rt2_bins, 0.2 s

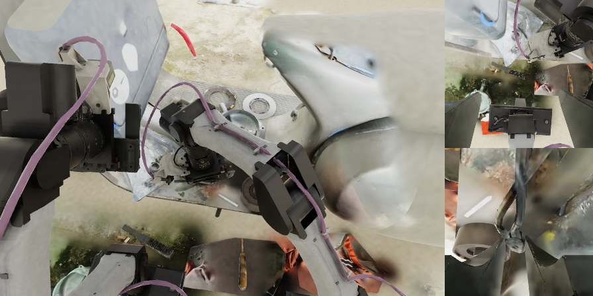R 284 81 63, 2 -11 -99, 92 40 -2, 22. L 144 245 349, 71 7 -70, 10 -100 0, 87. Camera -116 6 811, 54 10 -84, 18 -98 0

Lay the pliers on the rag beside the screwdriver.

0 124 127 132 127 129 131 255 128 128 128 128 128 128 0
